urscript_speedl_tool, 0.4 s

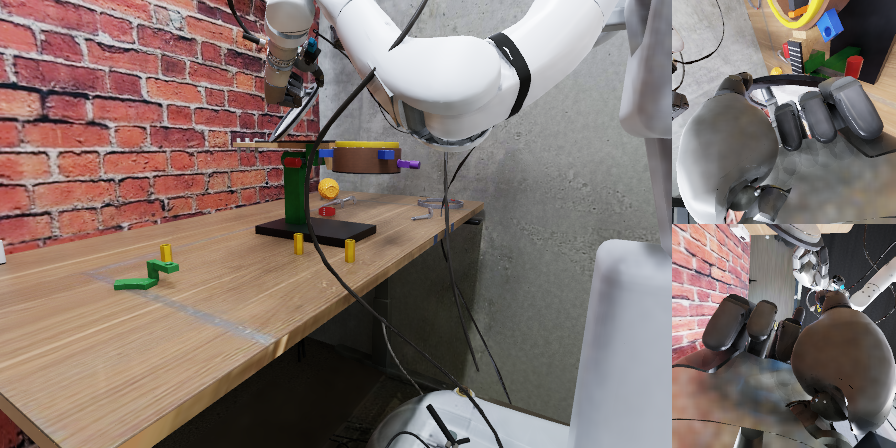R 20 -237 1006, -34 71 -61, 83 54 16, 24, tips -64 -146 228, -60 -176 227, -30 -140 134, -6 -137 139, 10 -146 127. L -44 -111 886, 69 32 64, -68 58 44, 14, tips -55 158 215, -55 182 216, -28 153 120, -7 157 116, 12 161 110. Camera 242, 0 22 98, 100 0 0

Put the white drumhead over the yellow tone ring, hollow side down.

speedl(in_tool([0.000, 0.000, 0.000, 0.00, 0.00, 0.00]), a=5) # right
rq_move(185) # right
set_thumb([0.000, 0.000, 0.000]) # right
set_index([0.000, 0.000, 0.000]) # right
set_middle([0.000, 0.000, 0.000]) # right
set_ring([0.000, 0.000, 0.000]) # right
set_little([0.000, 0.000, 0.000]) # right
speedl(in_tool([-0.118, -0.115, 0.070, 0.49, -0.02, 0.01]), a=5) # left
rq_move(255) # left
set_thumb([0.000, 0.000, 0.000]) # left
set_index([0.000, 0.000, 0.000]) # left
set_middle([0.000, 0.000, 0.000]) # left
set_ring([0.000, 0.000, 0.000]) # left
set_little([0.000, 0.000, 0.000]) # left
